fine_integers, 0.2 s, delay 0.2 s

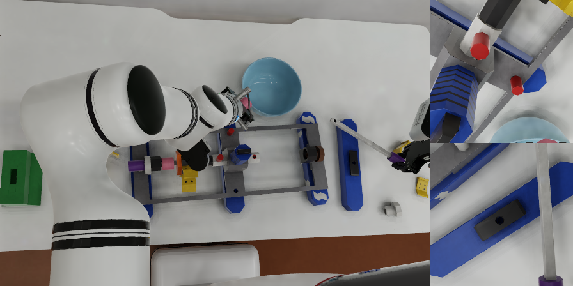R 298 -408 77, -7 6 -100, 85 -53 -9, 22. L 415 -3 130, 33 -42 -84, 81 59 3, 27. Camera 153 197 892, 23 -17 -96, -5 -98 17
29761,-40834,7719,-26716,-14855,464,2185,41470,-339,12960,11960,23169,-3116,2739

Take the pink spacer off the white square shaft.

28675,-40578,7255,-27948,-12168,458,0,43181,5111,11331,9628,24126,-2502,1618
